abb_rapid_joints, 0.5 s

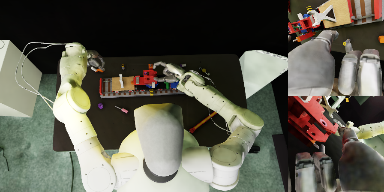R joints 54 -42 21 85 -72 -7 7, 503 -30 195, 0 94 -35, -100 1 2, 52, tips -37 -65 203, -33 -125 202, -15 -76 99, 4 -80 92, 22 -87 79. L joints 108 -25 -63 39 -34 40 17, 571 264 174, -44 -44 -78, 83 15 -54, 31, tips -35 84 195, -33 123 194, -12 79 97, 5 80 91, 24 86 80. Camera 3 52 1301, 32 -1 -95, -7 -100 -1
T_ROB_R: MoveAbsJ [54.0,-41.6,21.4,85.2,-72.0,-7.0,6.9], vmax, fine, tool0;
T_ROB_R: g_MoveTo 51.8;
T_ROB_R: Set_thumb [-37.0,-65.3,203.0];
T_ROB_R: Set_index [-33.4,-124.7,202.4];
T_ROB_R: Set_middle [-15.5,-75.7,99.5];
T_ROB_R: Set_ring [3.7,-80.2,92.1];
T_ROB_R: Set_little [22.1,-87.1,79.0];
T_ROB_L: MoveAbsJ [107.7,-24.7,-63.4,39.0,-34.0,40.2,17.5], vmax, fine, tool0;
T_ROB_L: g_MoveTo 30.8;
T_ROB_L: Set_thumb [-35.1,84.5,195.0];
T_ROB_L: Set_index [-32.8,122.6,194.2];
T_ROB_L: Set_middle [-12.3,79.2,97.3];
T_ROB_L: Set_ring [5.3,80.3,91.2];
T_ROB_L: Set_little [24.5,85.6,80.4];

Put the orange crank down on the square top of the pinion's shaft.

T_ROB_R: g_MoveTo 54.4;
T_ROB_R: Set_thumb [-36.9,-65.7,203.0];
T_ROB_R: Set_index [-33.1,-124.2,202.3];
T_ROB_R: Set_middle [-15.4,-75.6,99.5];
T_ROB_R: Set_ring [3.8,-80.2,92.2];
T_ROB_L: MoveAbsJ [107.4,-23.5,-65.3,40.6,-39.0,29.5,16.7], vmax, fine, tool0;
T_ROB_L: g_MoveTo 33.0;
T_ROB_L: Set_index [-32.7,122.4,194.1];
T_ROB_L: Set_middle [-12.2,79.1,97.4];
